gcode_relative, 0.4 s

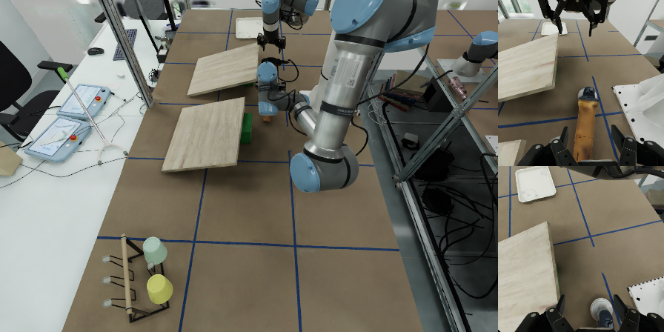R 296 -172 234, -10 -33 -94, -96 27 0, 83. L 299 81 182, -12 -64 -76, -99 12 6, 74. Camera 374 1121 1000, 3 -57 -82, -100 -3 -1

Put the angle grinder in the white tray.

T1 G91 G1 X0.1 Y24.2 Z-3.8 A0.0 B0.0 C0.0 S83.2
T2 G91 G1 X0.7 Y9.4 Z20.8 A1.1 B0.7 C2.9 S74.5
